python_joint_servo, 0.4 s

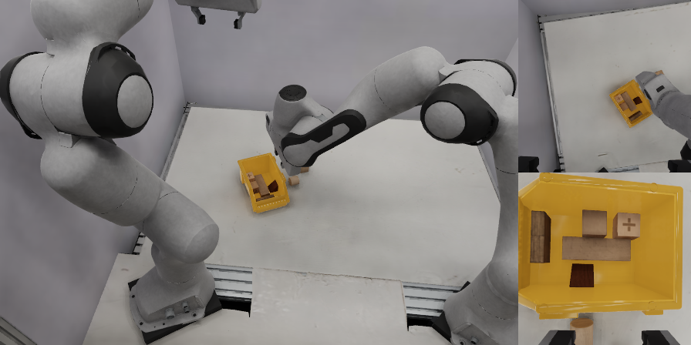R joints -6 35 9 -107 -15 148 -9, 414 155 126, 13 8 -99, 89 44 15, 39. L joints 24 -24 20 -111 8 88 39, 425 319 562, 0 -1 -100, -15 -99 1, 78. Camera -434 123 993, 67 8 -74, 11 -99 0
right.servo_j([-0.096, 0.605, 0.158, -1.861, -0.258, 2.591, -0.157])
right.gripper.move(0.039)
left.servo_j([0.411, -0.416, 0.353, -1.930, 0.135, 1.536, 0.686])
left.gripper.move(0.078)

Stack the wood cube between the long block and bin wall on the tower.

right.servo_j([-0.006, 0.747, 0.157, -1.628, -0.246, 2.489, -0.084])
